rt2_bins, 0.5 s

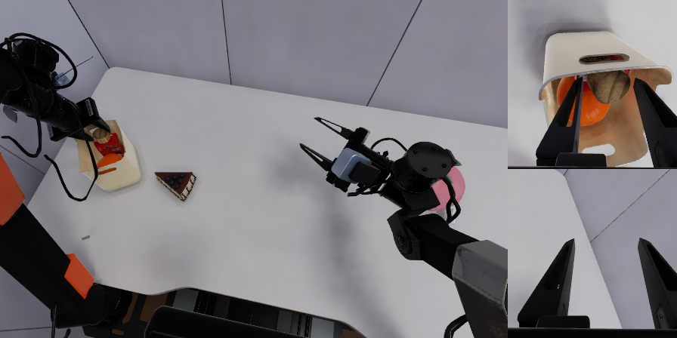R 371 -47 222, 45 89 -5, 69 -31 66, 49. L 344 421 111, 24 -13 -96, 56 -79 25, 44. Camera 60 -8 668, 44 10 -89, 22 -98 0

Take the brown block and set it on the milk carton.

0 128 128 128 128 128 128 121 117 121 159 162 110 130 90
